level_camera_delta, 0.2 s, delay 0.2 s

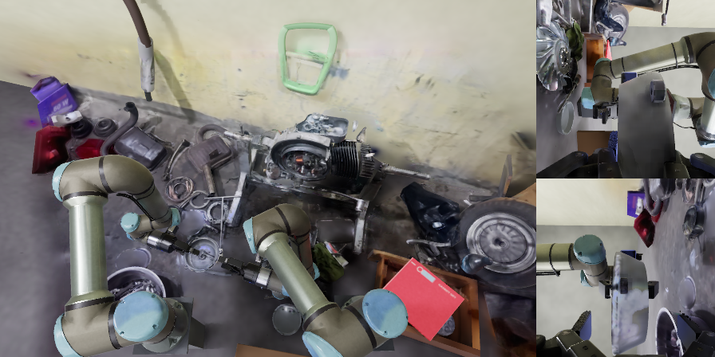R -194 1292 374, -94 0 33, 0 100 0, 88. L -295 1291 408, 94 0 -33, 0 -100 0, 35. Camera 1547, 0 85 52, 100 0 0

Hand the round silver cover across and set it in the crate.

R492498504500500500499 L500500500500500500465
